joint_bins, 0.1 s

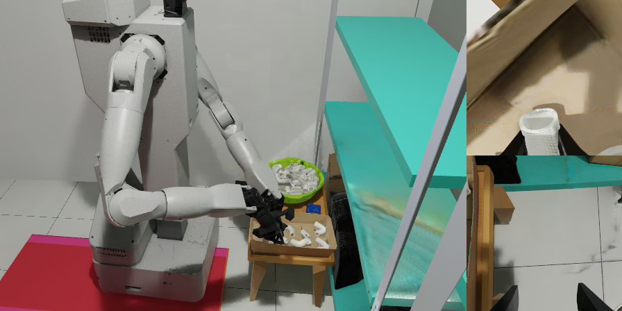R joints 0 -46 34 101 -69 -32 -37, 510 -282 233, 57 0 -82, 1 -100 1, 39. L joints 29 2 -68 -45 -53 5 53, 481 -104 36, 5 -10 -99, -76 64 -11, 19. Torso joints -450. Base. Camera 493 -1392 1350, -12 82 -56, 99 14 0

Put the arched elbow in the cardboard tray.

128 128 128 128 128 128 128 112 128 128 128 129 128 128 128 92 128 128 128 128
